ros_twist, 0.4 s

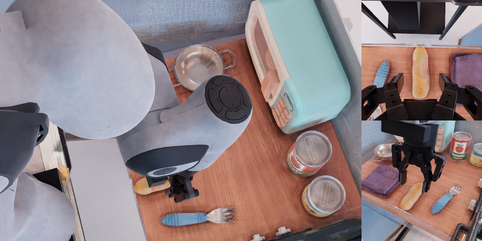R 247 15 48, -28 -1 -96, -2 100 0, 58. Camera 209 -203 1057, 9 29 -95, 96 -28 0

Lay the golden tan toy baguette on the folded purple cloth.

twist: {linear: {x: -0.009, y: -0.001, z: -0.027}, angular: {x: 0.00, y: 0.00, z: 0.00}}
gripper: {position: 0.058}
